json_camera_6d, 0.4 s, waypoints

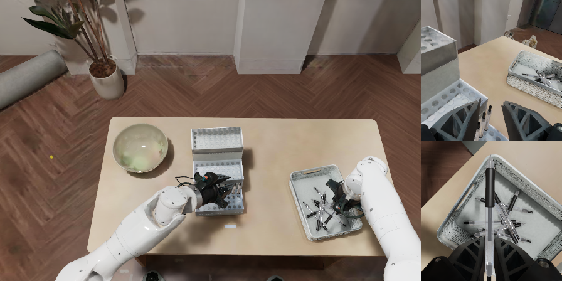R 436 226 1178, 2 49 87, -73 -59 35, 9. L 59 140 1152, 71 -20 68, 63 61 -48, 23. Camera 1300, 0 -50 -87
{"right": {"position": [0.436, 0.226, 1.178], "rotation": [-0.682, 0.642, -0.351, -0.731, -0.589, 0.345], "gripper": 0.009}, "left": {"position": [0.059, 0.140, 1.152], "rotation": [0.321, -0.768, -0.555, 0.632, 0.610, -0.479], "gripper": 0.023}}

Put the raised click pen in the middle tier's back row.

{"right": {"position": [0.361, 0.191, 1.170], "rotation": [-0.370, 0.890, -0.268, -0.920, -0.391, -0.026], "gripper": 0.000}, "left": {"position": [0.134, 0.107, 1.127], "rotation": [0.271, -0.826, -0.494, 0.552, 0.554, -0.624], "gripper": 0.024}}
